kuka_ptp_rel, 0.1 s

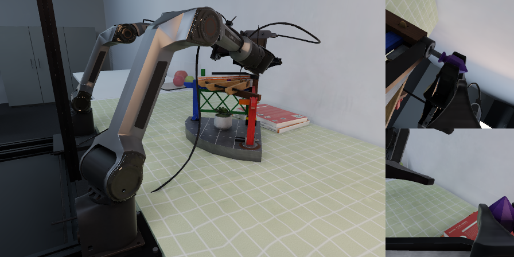R joints 19 120 -97 -66 -36 56, 542 18 255, 62 77 -11, 78 -63 1, 21. L joints -3 119 -113 -76 60 -32, 526 98 299, 47 -84 -26, 47 -1 88, 49. Camera -46 -676 337, 42 84 -34, 89 -45 0

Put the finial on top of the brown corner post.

R: PTP_REL {A1 0.02, A2 0.01, A3 -0.17, A4 -0.16, A5 0.09, A6 0.21}
R: GRIP(0.0)
L: GRIP(49.7)
